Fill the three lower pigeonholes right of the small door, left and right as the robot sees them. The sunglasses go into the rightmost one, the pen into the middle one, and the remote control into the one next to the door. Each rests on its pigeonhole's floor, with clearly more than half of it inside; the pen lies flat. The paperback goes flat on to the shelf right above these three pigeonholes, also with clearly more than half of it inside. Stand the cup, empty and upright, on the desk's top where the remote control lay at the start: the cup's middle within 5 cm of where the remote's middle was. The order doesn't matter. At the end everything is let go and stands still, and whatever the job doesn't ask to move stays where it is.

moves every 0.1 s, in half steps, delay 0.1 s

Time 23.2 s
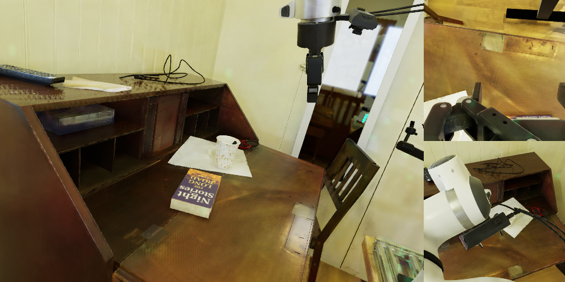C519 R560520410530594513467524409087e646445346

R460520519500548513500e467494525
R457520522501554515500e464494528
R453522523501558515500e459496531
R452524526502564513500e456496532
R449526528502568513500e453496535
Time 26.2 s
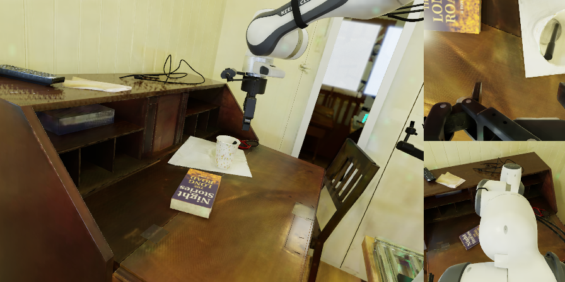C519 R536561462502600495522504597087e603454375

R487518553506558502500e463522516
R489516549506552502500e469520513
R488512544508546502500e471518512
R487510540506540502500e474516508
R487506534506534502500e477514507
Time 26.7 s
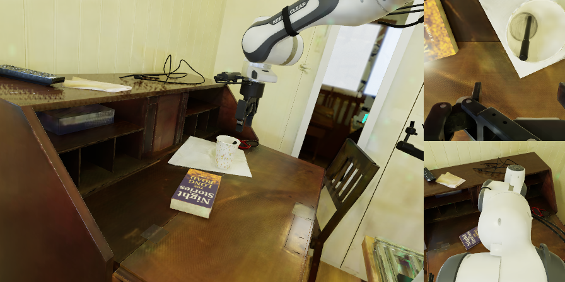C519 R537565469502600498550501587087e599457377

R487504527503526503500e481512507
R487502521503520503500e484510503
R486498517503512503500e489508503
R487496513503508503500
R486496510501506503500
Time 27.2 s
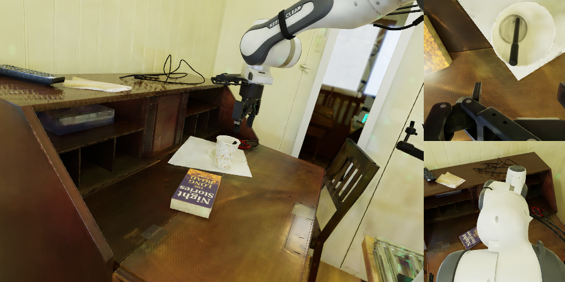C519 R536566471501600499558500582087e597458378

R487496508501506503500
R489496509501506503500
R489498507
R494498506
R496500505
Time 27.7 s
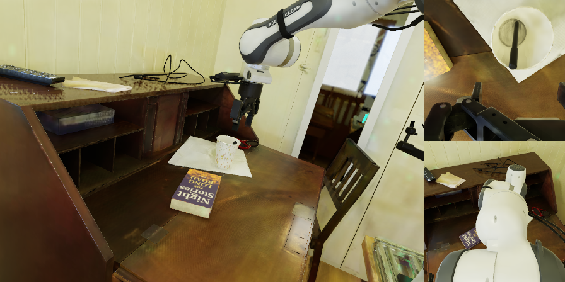C519 R535565472500600500560500580087e597458378

hold
hold
hold
hold
hold
R497506501500500500460
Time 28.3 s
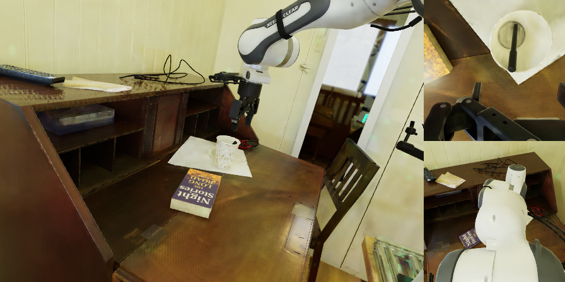C519 R535565473500600500560500580087e596459378

R494512506500500500460
R491518510500500500460
R487522515500500500460
R488524517500498500460
R488524519500498500467e463526503
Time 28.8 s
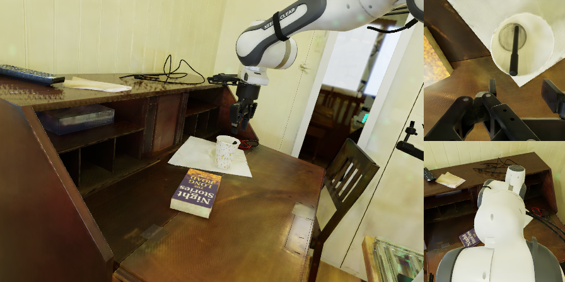C519 R533568473501600500561500579048e594461379

R489524520500498500476e462526500
R489524520500496500486
R491532516501494498494
R491540514501494498500
R496552511500494500500
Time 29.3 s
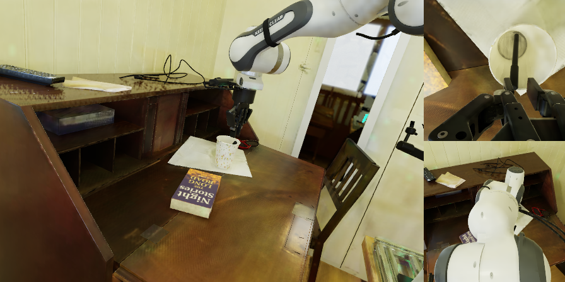C519 R531573476500600500562500579024e588465380

R499562510
R502558507e466530502
R503548505e469526498
R503536505
R503526503502494501500
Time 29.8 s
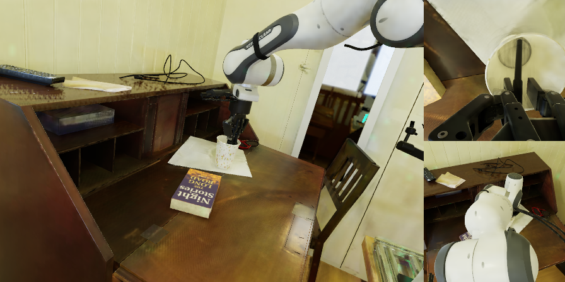C519 R531582477500600500562500579024e583469380

R501516503
R504508501
R504504501
R506502500
R504502499500494500475
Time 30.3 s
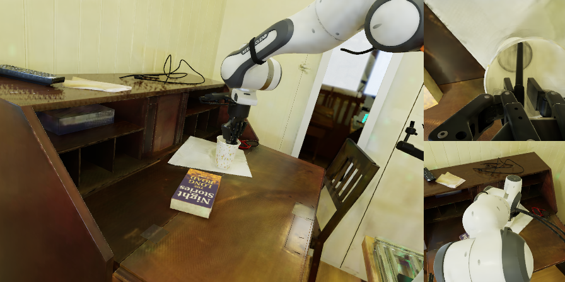C519 R530584477500600500562500579024e582470380

R504502499500494500475
R504502499500496500478
R505502497500498500487
R503502497500500500488
R503502497500500500488
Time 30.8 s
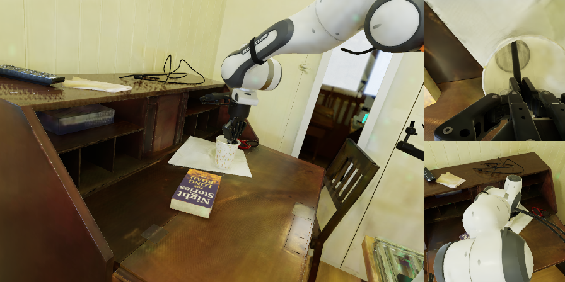C519 R531584477500600500560499580012e582470380

R503502497
hold
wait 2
R504484495
R507468492
R508444488
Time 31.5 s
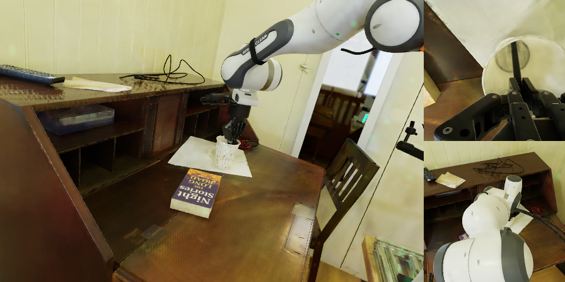C519 R531584477500600501560499580012e582469379

R508420482e524466472
R512388476e536454465
R514364471
R509360478494500500490
R506362487494500498490
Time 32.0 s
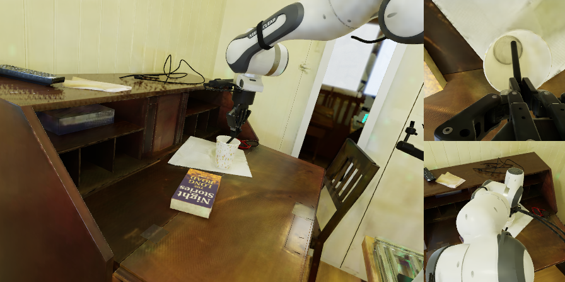C519 R531567476499600502559499581012e585465375

R504386499495502496490
R503412505496504494490
R503446505498504493490e494504498
R505470504499504491490e488508498
R506484502499504491490
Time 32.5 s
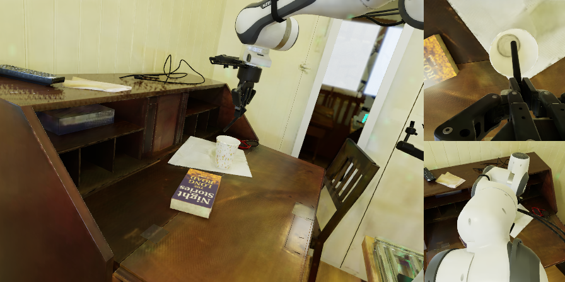C519 R531553476497600501558501581012e590461374

R502492501499504491490
R501492503498504493490
R501492503498504493490
R501490504500504494490
R499492504
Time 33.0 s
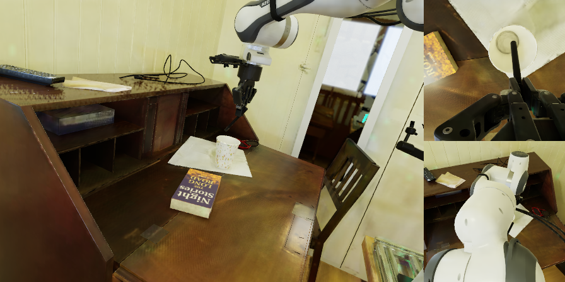C519 R531552476499600500559501581012e589461373

R501496504
R503498503
R506500502
R506500502
R504500501
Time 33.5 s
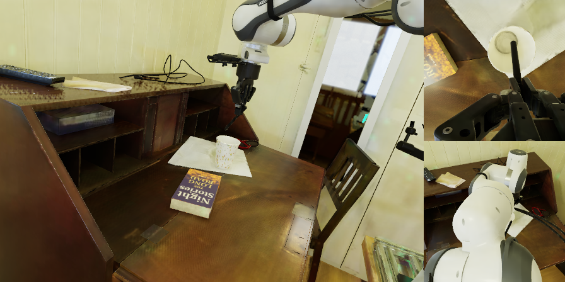C519 R531551477501600500560499580012e588462374

hold
hold
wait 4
R496492520502498507490
R495486542506498514490
R491482568510496522490
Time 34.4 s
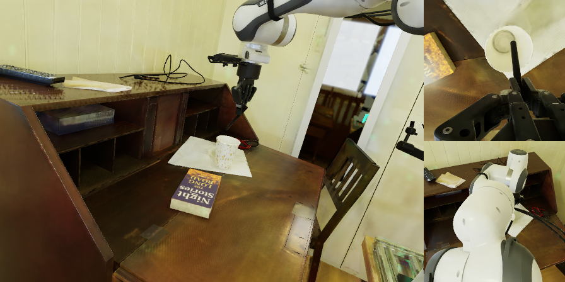C519 R532550480500600502560499580012e589462375

R484482587514494528490
R480500594517492533490
R478516596520492536490
R476536593522492536490
R478550589524492535490
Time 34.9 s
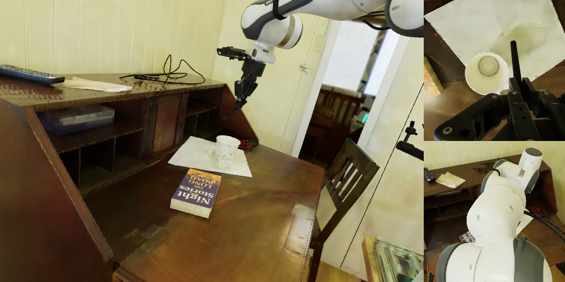C519 R531549494483598510558502581012e590464380

R481562584524492535490
R486566582525492533490
R489566579525494533490
R492566577525494533490
R494566576525496533490
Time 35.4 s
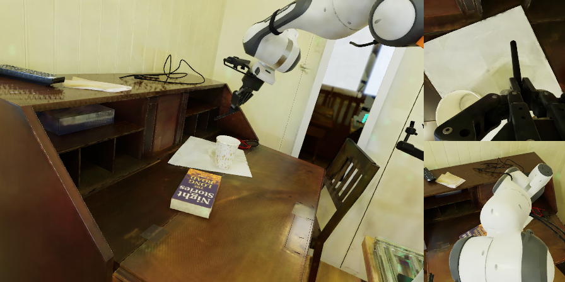C519 R528560509462590521554504584012e589468387

R496566577526496531490
R498564577526496531490
R495564580526496529490
R492562584527498528490
R491564587527500528490
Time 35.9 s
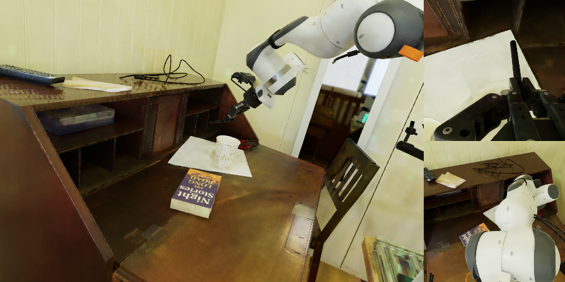C519 R526573521441575530550505587012e589477399

R484566587526500525490
R480568588524500523490
R471568585522502517490
R461568582520502515490
R446566575515502511490
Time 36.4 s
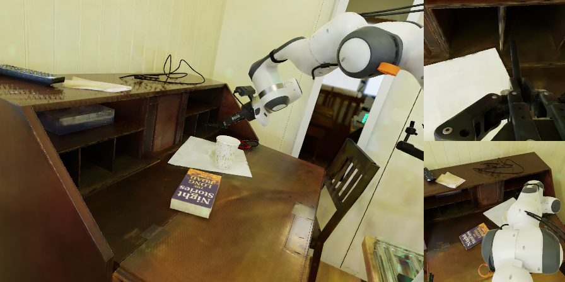C519 R521583533431562536548503588012e589490409

R437564570513502506490
R432560566510502503490
R429558565508504502490
R437552559506506502490
R449548555504506499490
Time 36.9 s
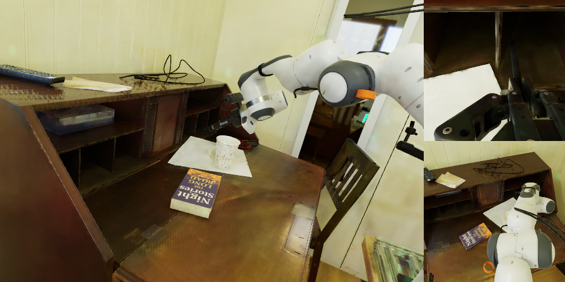C519 R510590540428559536546502589012e587506415

R459544548504506495490
R466540546504506495490
R470536541506506496490
R471534537506506496490
R480530529505506497490
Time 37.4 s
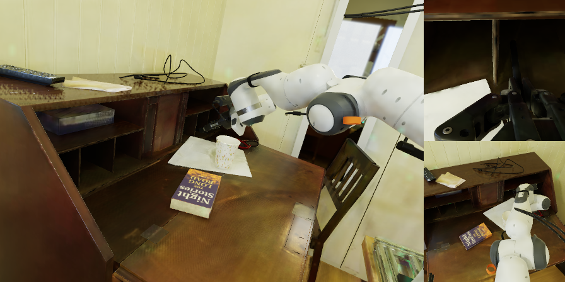C519 R503595546428559536547503588012e587522418

R489524522505506497490
R495518515505506497514
R500512513506506496514
R503508511506506496514
R503508511506504496506
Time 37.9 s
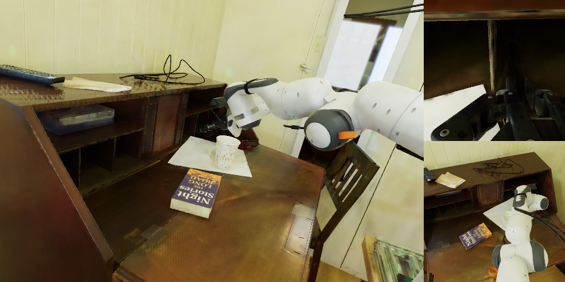C519 R501596547428559537547502588026e589530419

R502512507503504497500
R501512503
R500510500
hold
hold
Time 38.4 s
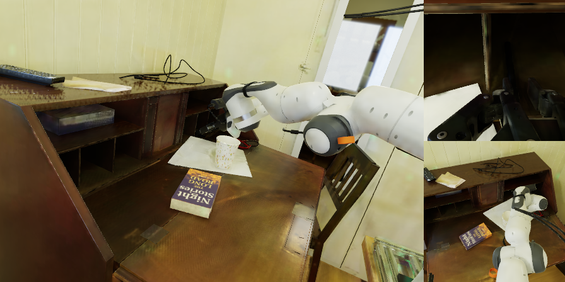C519 R501598548430559539549500587026e589533419

R500496500
R502496501
R517482493
R531468483
R541450469
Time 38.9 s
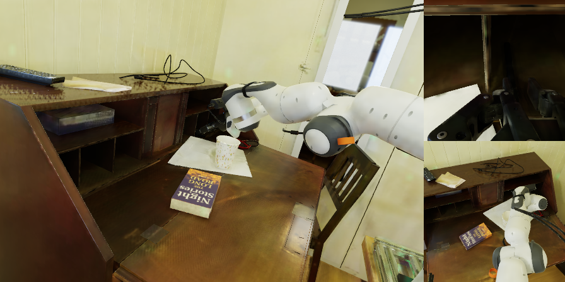C519 R503597549430559540550499587026e588529418

R542432455
R533412429497496501500
R526400405496494501500
R520392387495492503540
R518390371493490502540
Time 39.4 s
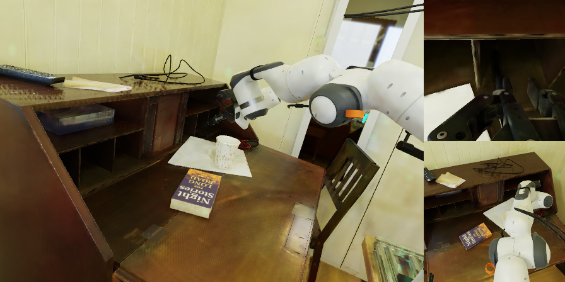C519 R509582547432559542550497586028e586509414

R520390366493490502540
R524392361493490502537
R526394361494490500529
R530396361494488498521
R531396363494488498512
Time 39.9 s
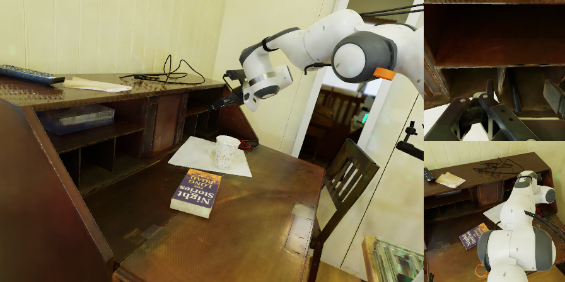C519 R511560533430559541549498587070e588484403

R533398364494488498500
R533398366494490498500
R531400365494490500500
R528410373494492500500
R524420380494492500500
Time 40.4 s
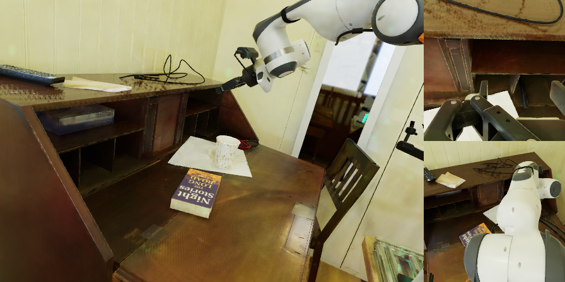C519 R515537518429559539546497589075e596465390

R521444395494492500500
R517464409494492500500
R513488428494494500500
R510504442494494498500
R505514451494494498500
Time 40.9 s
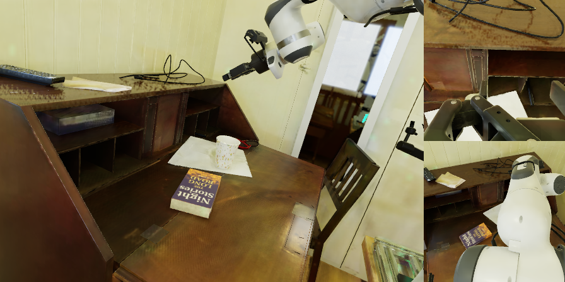C519 R518528510429559537545498589075e602457383

R503516457496494499500
R500514460496494499500
R498510460496494499500
R499506464
R500502473
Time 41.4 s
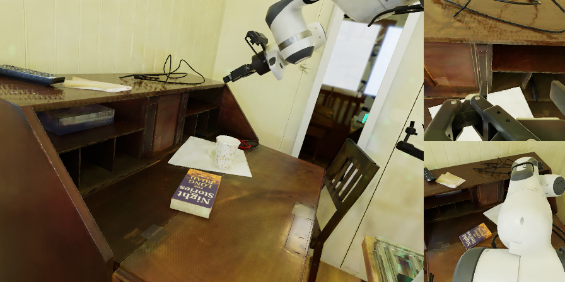C519 R518530507429561535543499590075e604456382

R503500484
R504500495
hold
R499502504
R496502505
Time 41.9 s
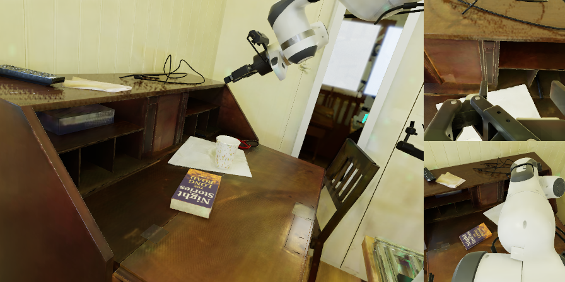C519 R518530504428561534543500590075e605455380

R496502505
R496502505
R496502505
R496502505
R496502505
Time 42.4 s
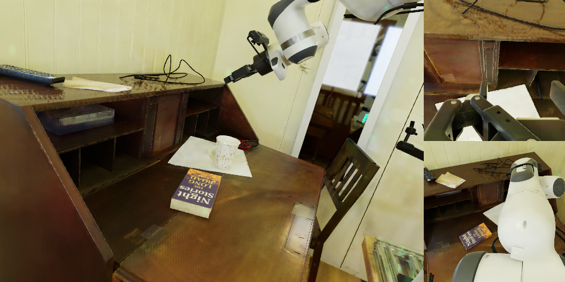C519 R518530504428561534542499591075e605455380

R496502505
R489502503e492504504
R465502493499498497500e486508504
R427500479499494496500e473514504
R383500460498490493500e458522506
R340500442497490491500e442530504
R306502423495488488500e429540505
R280502406498490487500e418548501
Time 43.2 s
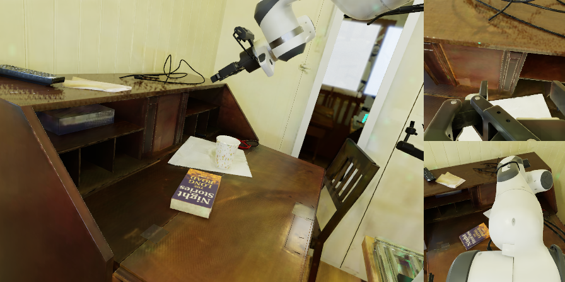C519 R498530494428565526533499595075e599458380

R265500389499490489500e410554498
R258498372502492492500e407560495
R256494356503492497500e408566491
R264490344502492501500e411568488
R278486336500494506500e414570485
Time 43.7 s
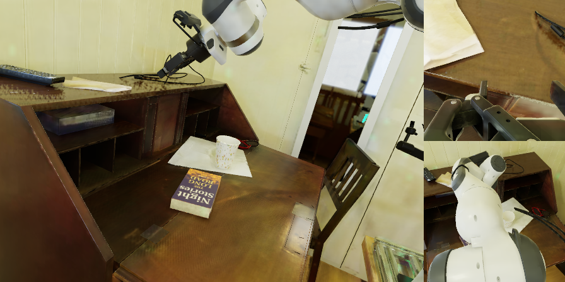C519 R455531464431570517521497598075e586466377

R296480336501496511500e421570483
R317478343500498513500e428568481
R342476352498498514500e437564482
R368474374498500514500e446558485
R397476404496502513500e456548488
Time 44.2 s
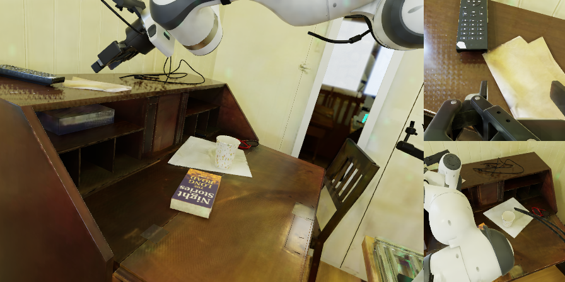C519 R422528428427568512514498599075e575475373

R427478439496504511500e469538492
R454482473497504510500e478526497
R473486493499504508500
R480486502500504506500
R485488501498504506500
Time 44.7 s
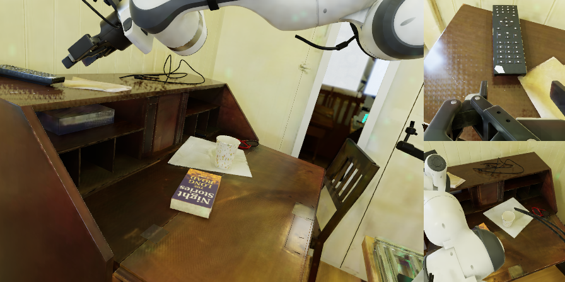C519 R416527423426566511514499599075e571479372

R485488500498504506500
R485490500498504506500
R488492498498504506500
R490496497
R493498496
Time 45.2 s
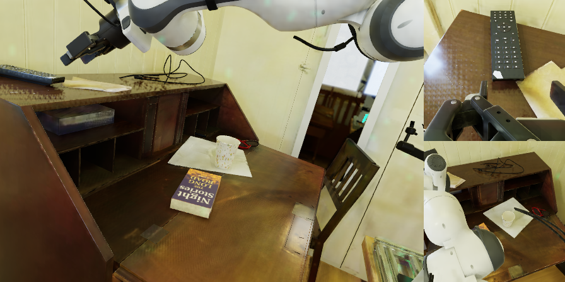C519 R415526423425565512516500599075e571479372

R497500495
R499498497
hold
hold
hold
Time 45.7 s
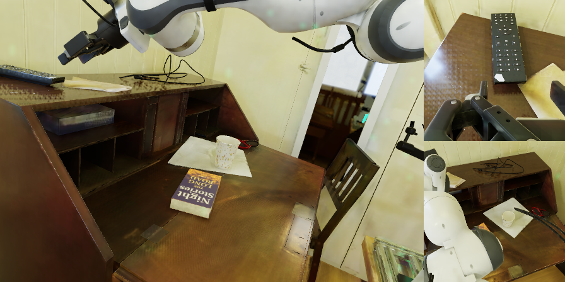C519 R414526423424564512516500599075e570481373

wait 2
R487518500501498496500
R475534500500496494500
R464546501500494494500
R459552504498494493500
R461546504498494493500
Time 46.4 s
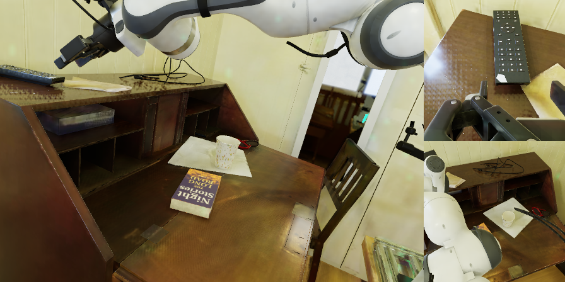C519 R411531423425565511514499599075e567485373

R465538505499496496500e461576502
R468530509e465572499
R469526505
R469522498
R472522497
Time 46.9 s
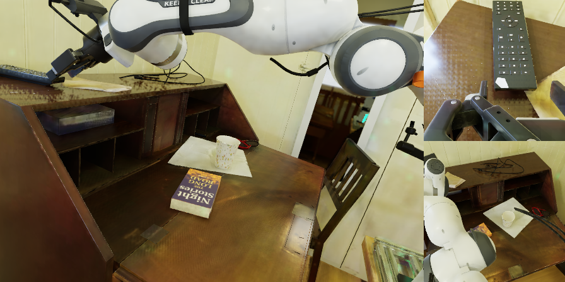C519 R406538424426567511513498599075e562496374

R480514498
R487508500
R494502500496498499460
R498498499494498498460
R501496498494498498460
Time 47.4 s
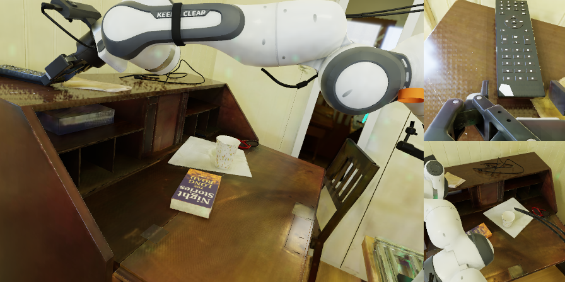C519 R403539424426566511513498599058e560502374

R503498499494498498460
R502500501497498497460
R502500501499498497460
R500502500501498498460
R500502500502498501460
